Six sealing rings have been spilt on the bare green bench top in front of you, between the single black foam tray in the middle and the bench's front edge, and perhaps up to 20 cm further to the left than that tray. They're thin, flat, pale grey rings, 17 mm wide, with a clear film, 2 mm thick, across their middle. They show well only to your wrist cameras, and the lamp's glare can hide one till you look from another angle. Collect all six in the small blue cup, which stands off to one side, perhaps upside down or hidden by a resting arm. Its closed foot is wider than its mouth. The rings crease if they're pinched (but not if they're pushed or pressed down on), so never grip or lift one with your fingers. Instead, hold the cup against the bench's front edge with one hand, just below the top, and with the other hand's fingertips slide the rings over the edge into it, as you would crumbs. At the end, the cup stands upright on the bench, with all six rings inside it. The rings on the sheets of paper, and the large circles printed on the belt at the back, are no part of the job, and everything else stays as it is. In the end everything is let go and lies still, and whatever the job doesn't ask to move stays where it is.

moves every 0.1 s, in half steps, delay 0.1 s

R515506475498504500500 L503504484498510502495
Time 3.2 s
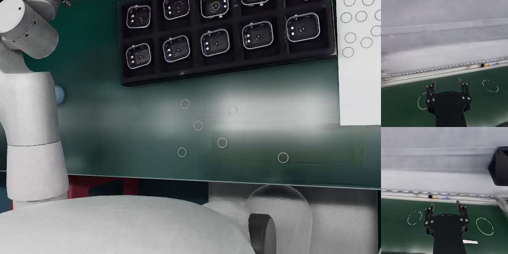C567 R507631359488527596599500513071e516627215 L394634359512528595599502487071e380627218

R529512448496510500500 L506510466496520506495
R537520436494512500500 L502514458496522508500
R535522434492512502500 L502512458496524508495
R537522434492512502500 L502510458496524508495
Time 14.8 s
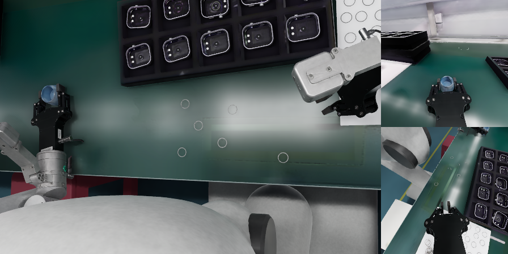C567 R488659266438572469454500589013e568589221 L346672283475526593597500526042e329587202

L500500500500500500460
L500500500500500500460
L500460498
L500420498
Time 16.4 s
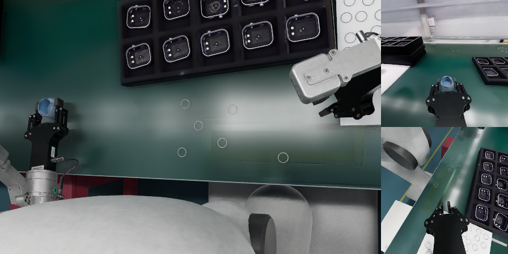C567 R487660266438572468454500589013e569587222 L354662274484529594599501516042e325576202

L549504441494514498490
R500502496 L528502465496508498490
R473506487498500502500e503490516 L530504464496508498490
R447506485498502504500e497500522 L544502454496512498490
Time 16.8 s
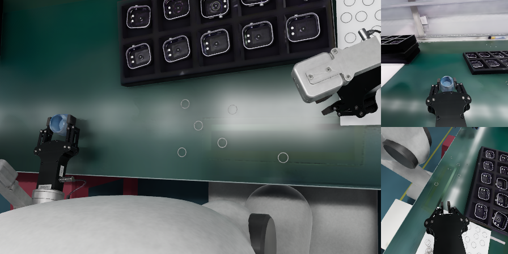C567 R487660266438572468454500589013e569586223 L363662266492531595600500508042e326576198

R437504485498502504500 L549506443492512498490e510498463
R457502490 L530504464496506498490e508498466
R455502486498500504500 L528504463496506498490
R443508485498500504500 L540504454496510500490
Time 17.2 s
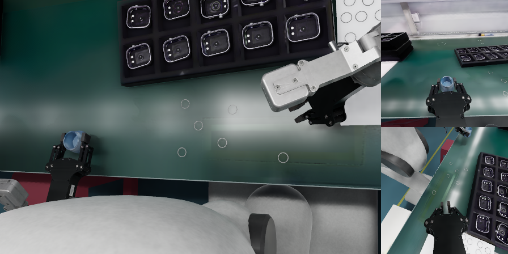C567 R477661263436570469456500590013e568588226 L371662257500534594600499501042e327575193

R431508477496500506500e483520523 L547506444494512500490
R455504484e493506520 L530504464496506498490
R459502490498500504500 L528504465496506500490e512498467
R443506487 L542504454496510500490e516498461
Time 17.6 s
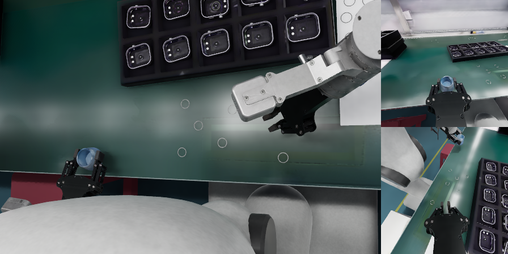C567 R466662260434568468456500590013e565592229 L379663249506536593600499494042e329576189

R433508479498500504500 L545508442494510498490
R455502484 L528504465496508500490
R457504482496500504500 L530506464496508500490
R445508481496502504500 L542506454496512498490
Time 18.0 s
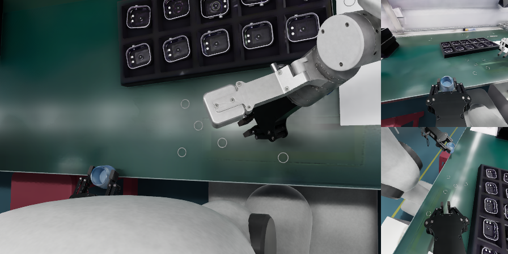C567 R455663258432566468457500590013e561597231 L387664240513539591599498487042e331576183

R433510475496502506500 L549508443494512498490
R457508484 L530506464496508500490e515498473
R457508482 L533520476e524514467
R445510483498500502500 L543536478498502502490
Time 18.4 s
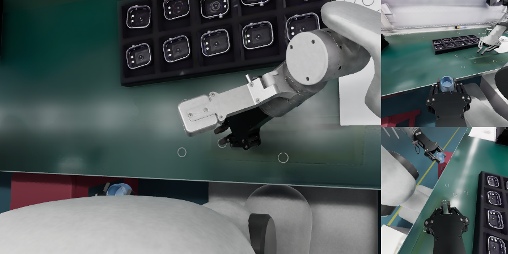C567 R445664255430563468458500591013e556603232 L395665232519541589598497480042e334577179

R437506477496500506500 L549538480498504500490
R459508484 L529524489
R467508486 L520524495
R469508488498500502500 L520530499
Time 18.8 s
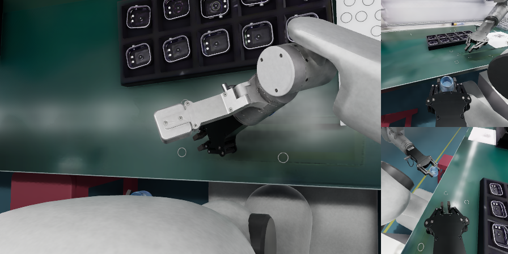C567 R435665252428561467458500591013e550608233 L403671229521542588598497478042e340583174

R469506486 L518528501
R475508489 L512524501
R480506491 L510520500
R486506491500500502500 L508516500
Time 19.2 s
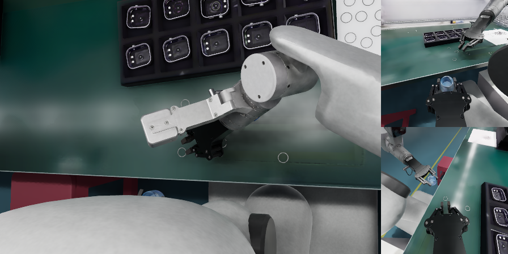C567 R429665251427560467459500591013e546611234 L406677229521542588598497478042e344587172

R488506493 L508512500
R488506491 L506512500
R488506493 L506514500
R488506493498500500500 L506512500
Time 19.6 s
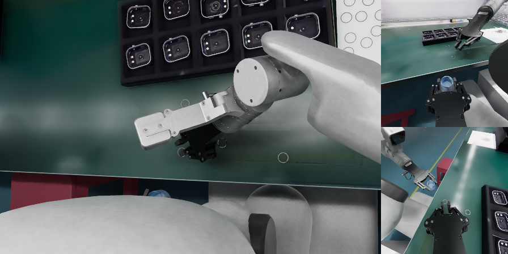C567 R426666250426559467459499591013e545612234 L408679229521542588598497478042e346589171

R494506494 L504506500
R500504494
R502506496
R502506496
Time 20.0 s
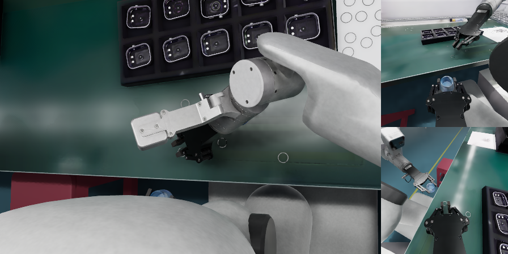C567 R425666250426559467459500591013e544613234 L408681229521542588598497478042e347590171

R502504496
R502504494
hold
hold
hold
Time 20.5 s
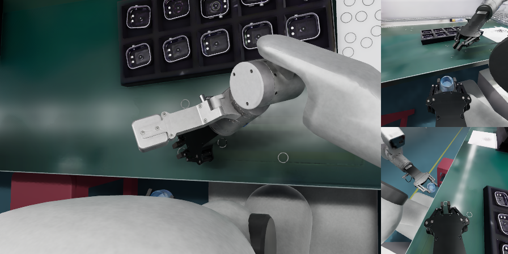C567 R425666249426559467459500591013e544613234 L408681229521542588598497478042e347591171

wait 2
R506512502 L500500508
R510522503 L501500514
R512526503 L501500516
R508522502 L499500514
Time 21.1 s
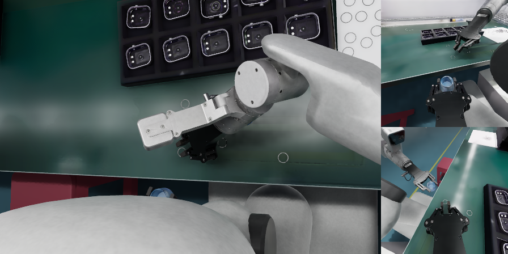C567 R426669250426559467459500591013e544612234 L409681230521542588598497479042e347591171

R506514500 L498500510
R502512498 L499500512
R500516498 L499500514
R500518496 L499498516
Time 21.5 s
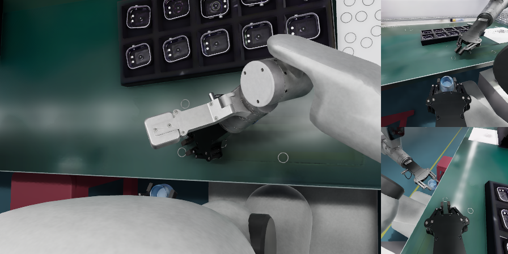C567 R427672250426559467459500591013e544612234 L409681232521542588598497479042e347591172

R500516496 L499498516
R500512496 L499500512
R498506498 L498500506
R498504498
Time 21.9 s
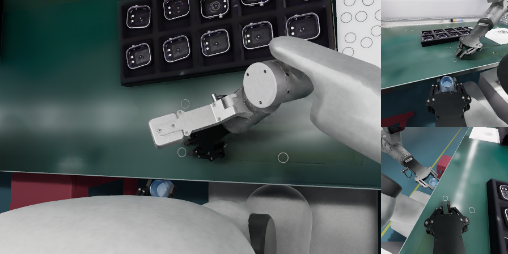C567 R427674250426559467459500591013e543613234 L409681234521542588598497479042e346591173

R500504496
R500504498
R500504498
R502502498
R502502498
R502502498
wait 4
R500498500500496500500
R498492500
R498494502
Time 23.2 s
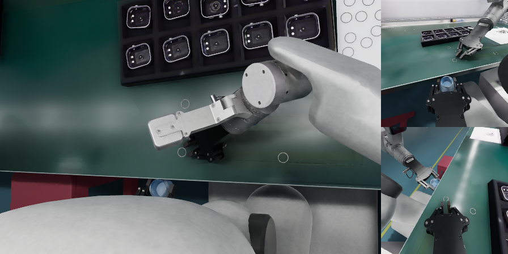C567 R427674249427559466458500591013e543613234 L408681234521542588598497478042e346591173

R496496502
R484496499
R474496493
R468496492500494500500
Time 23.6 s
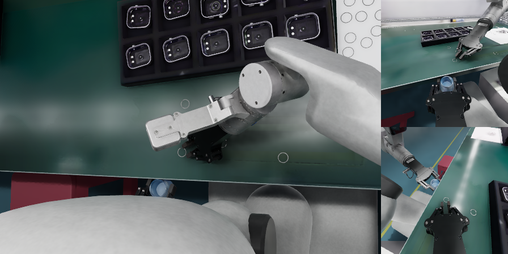C567 R425674249427559465457500590012e542614234 L408681234521542588598497478042e346591173

R465496490500490500500
R463496490502482502500
R463496488502474502500
R467496490502470502500
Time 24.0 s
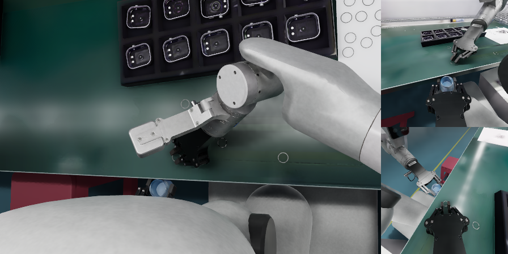C567 R419674245431559458448501586012e535616238 L408681234521542588598497478042e346591173

R472496491502472502500
R480496497502482500500
R484496497502482500500
R486496493500480502500
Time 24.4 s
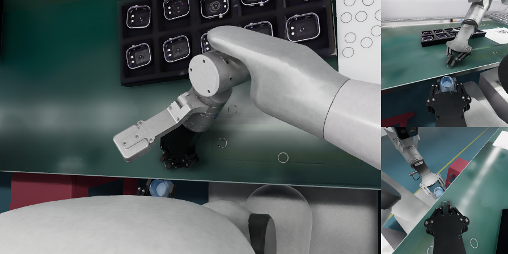C567 R415674243439559447434501575012e527616246 L408681234521542588598497478042e346591173

R486496493500480502500e470482546
R490496498502488500500e484480543
R492498504504486500500
R490496498502482502500
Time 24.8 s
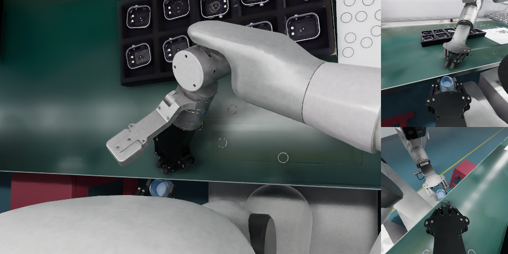C567 R413674241446559440426501567012e522614252 L408681234521542588598497478042e346591173

R488496493502480502500
R492496496500488502500e478482531
R494496502e491484524
R498498508
